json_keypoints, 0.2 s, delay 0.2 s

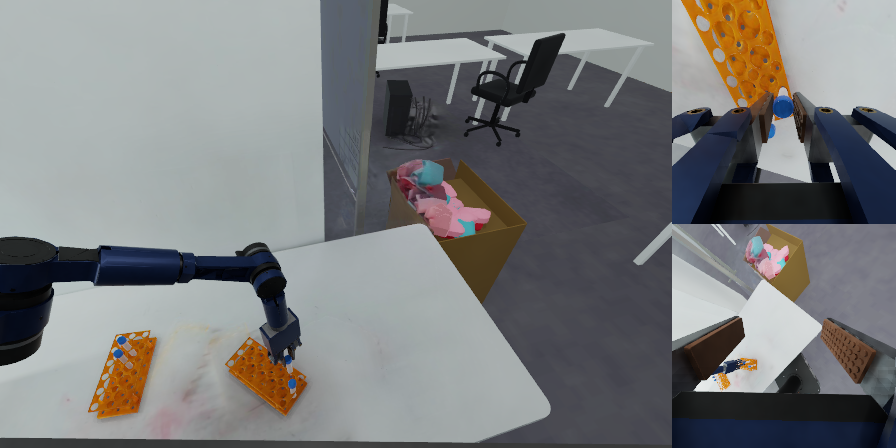R 249 -499 711, 57 2 -82, -49 -79 -36, 75. L 392 131 134, 0 0 -100, 67 -75 0, 20. Base. Camera 17 0 972, 73 0 -68, 1 -100 0
{"right": {"points": [180.4, -501.7, 809.3, 272.7, -461.7, 728.4, 225.6, -537.0, 693.6]}, "left": {"points": [391.4, 130.2, 253.6, 405.2, 115.6, 133.6, 378.7, 145.4, 133.6]}, "base": [0.0, 0.0, 0.000]}

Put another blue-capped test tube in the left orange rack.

{"right": {"points": [180.4, -502.0, 809.4, 272.7, -461.9, 728.5, 225.6, -537.2, 693.7]}, "left": {"points": [391.7, 130.8, 277.1, 402.8, 119.4, 157.1, 381.9, 142.9, 157.0]}}
